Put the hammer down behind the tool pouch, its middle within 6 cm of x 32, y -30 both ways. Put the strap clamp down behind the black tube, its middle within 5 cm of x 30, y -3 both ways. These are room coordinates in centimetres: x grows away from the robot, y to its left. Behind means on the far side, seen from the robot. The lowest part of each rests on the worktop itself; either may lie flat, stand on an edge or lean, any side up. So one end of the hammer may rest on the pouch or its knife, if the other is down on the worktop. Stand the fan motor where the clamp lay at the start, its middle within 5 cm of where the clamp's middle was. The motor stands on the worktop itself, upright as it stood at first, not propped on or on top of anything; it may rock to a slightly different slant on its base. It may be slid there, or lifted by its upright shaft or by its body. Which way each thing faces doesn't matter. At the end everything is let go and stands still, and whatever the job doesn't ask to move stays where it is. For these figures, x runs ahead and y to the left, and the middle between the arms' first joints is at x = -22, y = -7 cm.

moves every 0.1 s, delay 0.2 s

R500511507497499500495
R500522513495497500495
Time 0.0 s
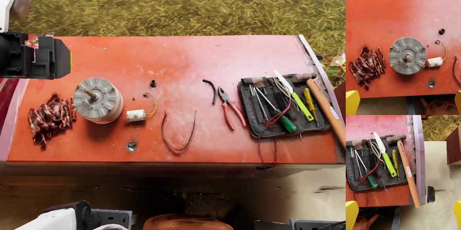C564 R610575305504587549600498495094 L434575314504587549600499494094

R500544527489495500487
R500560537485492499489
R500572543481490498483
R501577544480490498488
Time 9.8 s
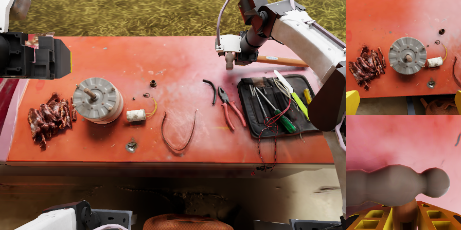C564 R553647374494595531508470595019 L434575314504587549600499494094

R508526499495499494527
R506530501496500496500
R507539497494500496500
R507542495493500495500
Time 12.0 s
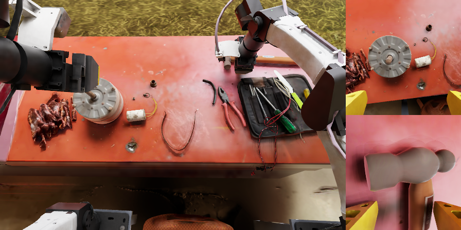C564 R555650374499596528506472596054 L451587313512586549599496484072

R537426462503526516500 L559547491500494494487
R547439449497532519506 L556549492501494494482
R546446447495534521506 L555551493501494494487
R543449444494535522506 L551557494499494496489
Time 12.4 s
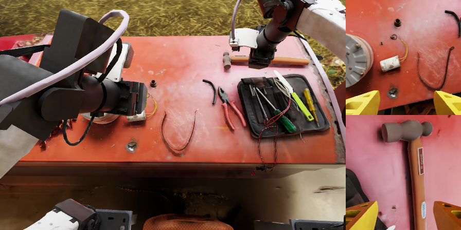C564 R565631362498595530527472592057 L475603310520584550597489479046

R540450443494534523500 L549562494498494497494
R536451446495533522500 L544563494499495498493
R533453449496531521500 L540561494499496498495
R522461461498525517500 L528549495499496499500
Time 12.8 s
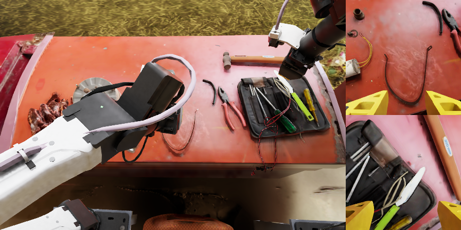C564 R582620343491597521561489578063 L495623308526583550596483478033

R514469471500519514500 L519537496499496500500
R503478484501511511500 L509518499501496500500
R498483490502506508500 L503508501501496500500
R496484495503503506500 L499502501501497500500
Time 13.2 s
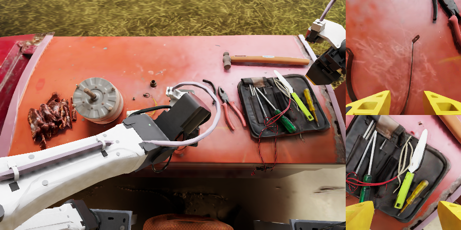C564 R590613333485597519577500563063 L504637306527583549596482479031

R496484495503502505500 L499502501
R497483496504502504500 L499502501
R497483496504502504500 L499502501
R498485497503502503500 L499502501
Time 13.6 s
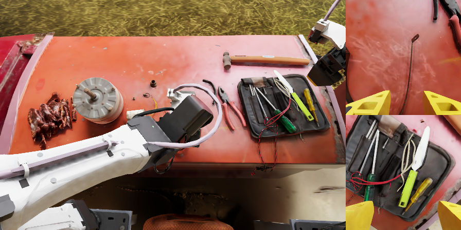C564 R590613333483597519578502562063 L504637307526583550596481480031

R498491498502501502500
R499497500
hold
hold
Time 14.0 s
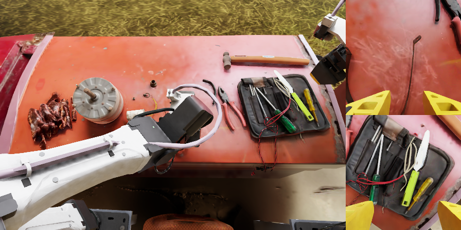C564 R589610332481596521579502561063 L504638307525583550597482481031

hold
L509510506
L517519514500501501500
L518528518
L518525522
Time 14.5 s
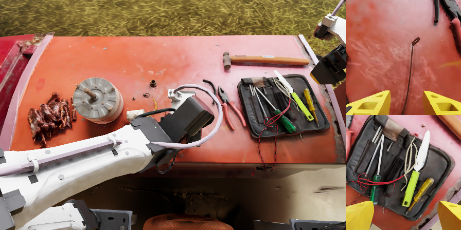C564 R589610332481596521579503561063 L505642308525583550597483481031

L517511522502501498500
L514503518502502498500
L511497516502501497500
L509495516502501497500
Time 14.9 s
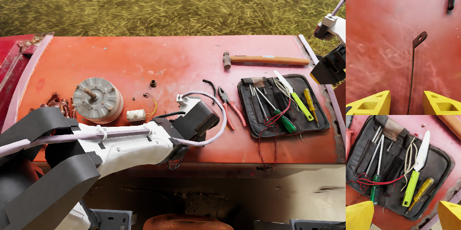C564 R589610332481596521579503561063 L509652311523584549597485481031

L507495514502501498500
L506495512
L505495510
L505495510
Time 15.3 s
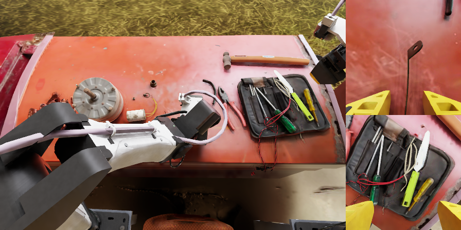C564 R589610332481596522579502561063 L510652312524583550597484481031

L504495510
L504495510
L504496507500501498470
L504495506500501498470
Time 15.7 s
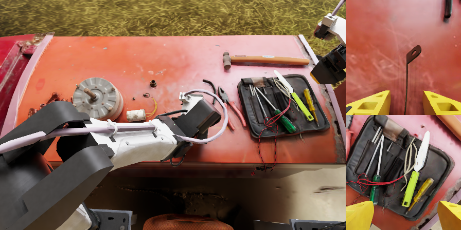C564 R589610332481596522579502561063 L510652313524583550597484481031

L504495505500501498491
L504495503
L503497502
L501498500
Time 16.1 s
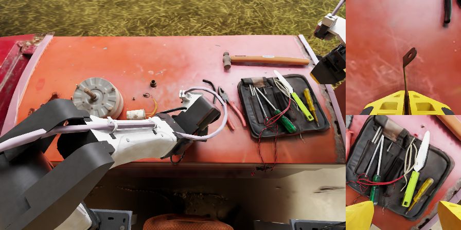C564 R589610332481596522579502561063 L511652315525583550596483480002

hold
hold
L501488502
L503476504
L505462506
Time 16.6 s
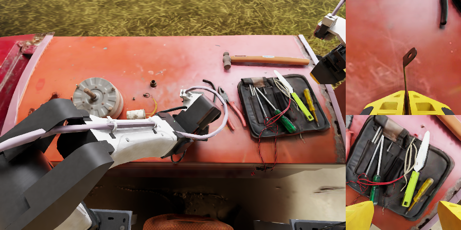C564 R589610332481596522579502561063 L511651315525583549596483480002

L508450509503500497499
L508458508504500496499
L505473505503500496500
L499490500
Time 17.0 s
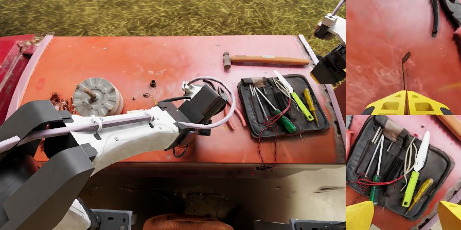C564 R589610332481596522579502561063 L513641317525583549596483480000

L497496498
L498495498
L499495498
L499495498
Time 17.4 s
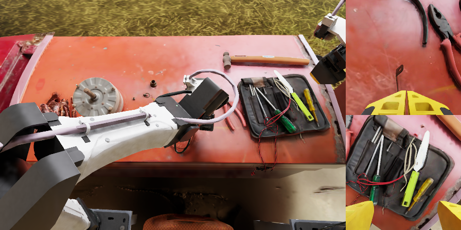C564 R589610332481596522579502561063 L513640317525583549596483480000

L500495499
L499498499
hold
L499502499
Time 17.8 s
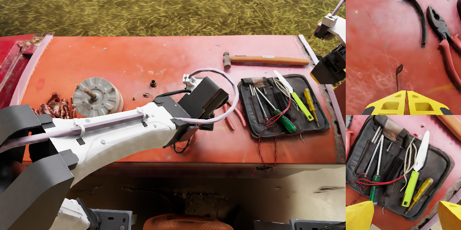C564 R589610332481596522579502561063 L513638317526583550596482480000

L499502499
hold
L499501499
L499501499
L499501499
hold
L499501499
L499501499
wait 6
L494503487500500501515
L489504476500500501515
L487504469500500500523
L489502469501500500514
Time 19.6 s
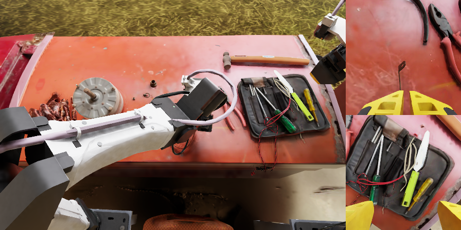C564 R589610332481596522579502561063 L510639314525584549596483480014

L494500481502499499507
L498500493
L501500500502498500500
L502500501
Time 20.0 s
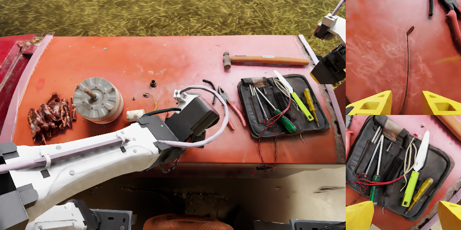C564 R589610332481596522579502561063 L507639306526584548596482478028

L502500501
L502500501
L502500501
hold
